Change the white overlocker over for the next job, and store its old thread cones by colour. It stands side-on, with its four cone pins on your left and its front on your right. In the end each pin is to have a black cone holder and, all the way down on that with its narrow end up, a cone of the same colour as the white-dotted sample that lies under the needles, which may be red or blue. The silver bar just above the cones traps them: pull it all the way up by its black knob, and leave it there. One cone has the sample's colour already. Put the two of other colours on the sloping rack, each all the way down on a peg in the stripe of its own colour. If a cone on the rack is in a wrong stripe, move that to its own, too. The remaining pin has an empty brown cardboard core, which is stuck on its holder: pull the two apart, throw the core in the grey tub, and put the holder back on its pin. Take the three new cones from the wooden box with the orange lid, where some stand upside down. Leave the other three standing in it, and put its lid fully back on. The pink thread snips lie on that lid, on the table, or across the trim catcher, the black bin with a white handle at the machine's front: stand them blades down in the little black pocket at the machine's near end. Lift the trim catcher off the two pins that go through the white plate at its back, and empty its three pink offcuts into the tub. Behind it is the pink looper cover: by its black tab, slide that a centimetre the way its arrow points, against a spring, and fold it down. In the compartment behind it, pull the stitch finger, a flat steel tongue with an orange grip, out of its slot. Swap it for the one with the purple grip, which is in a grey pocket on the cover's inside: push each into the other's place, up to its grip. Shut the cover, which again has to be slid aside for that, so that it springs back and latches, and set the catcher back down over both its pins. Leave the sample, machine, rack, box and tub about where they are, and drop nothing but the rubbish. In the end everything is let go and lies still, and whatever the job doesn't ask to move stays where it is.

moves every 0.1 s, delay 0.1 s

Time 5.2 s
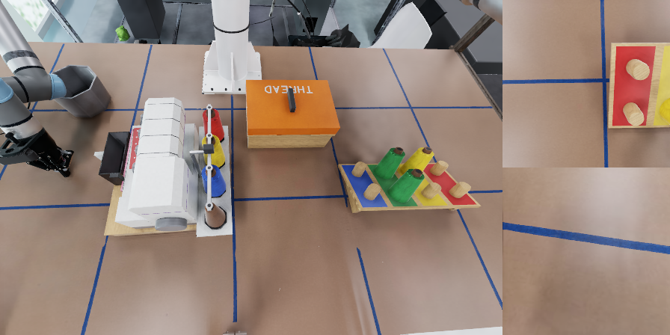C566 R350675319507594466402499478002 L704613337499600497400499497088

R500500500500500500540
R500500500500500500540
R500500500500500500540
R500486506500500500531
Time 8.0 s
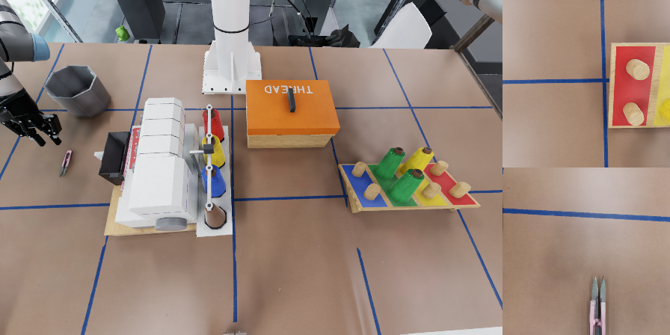C566 R343656339504594466401500488045 L704613337499600497400499497088

R496501510
R499501505
R500500503
hold
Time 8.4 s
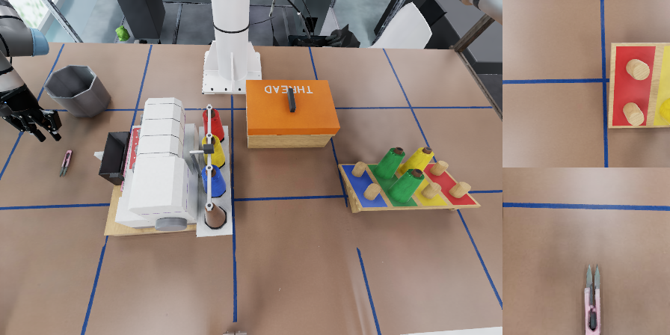C566 R342656343503594466400500491045 L704613337499600497400499497088

hold
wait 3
R501517494500501500500
R503533489500502500500
R504548484500503500500
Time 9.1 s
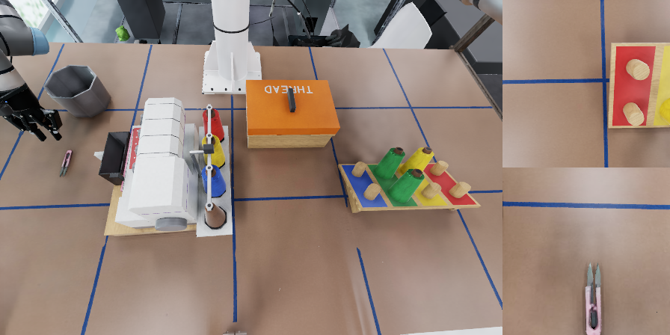C566 R342657343503594466400500491045 L704613337499600497400499497088

R505557481500503500500
R504551482
R503542485
R502531489
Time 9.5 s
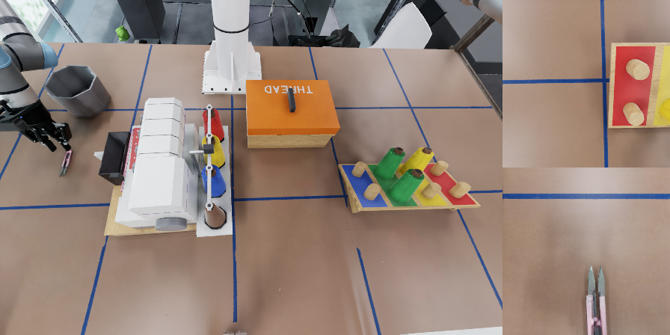C566 R343669339502594466400500493045 L704613337499600497400499497088

R501524491
R501516494
R500510496
R500506498500501500460
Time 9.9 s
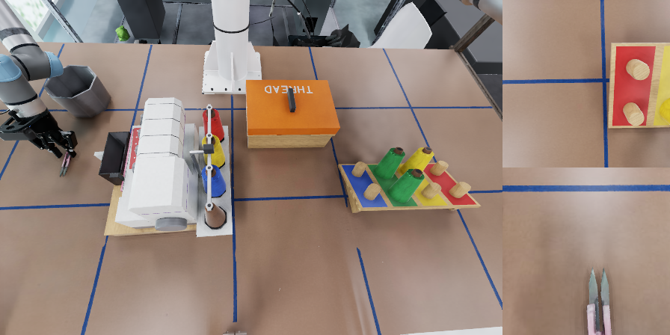C566 R344675337502594466400500494045 L704613337499600497400499497088

R500503499500501500460
R500502499500500500460
hold
R497501501500500501467
